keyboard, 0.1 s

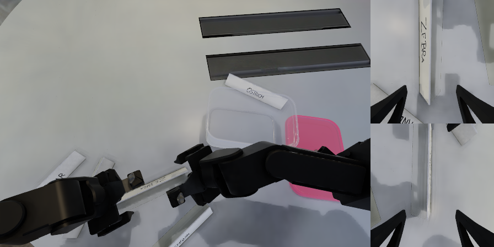R 6 483 68, -55 83 9, -40 -35 85, 69. L -137 497 11, 31 95 7, 43 -7 -90, 69. Camera 562, 2 92 39, 100 -2 0

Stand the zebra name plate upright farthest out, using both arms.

R> a1 s1
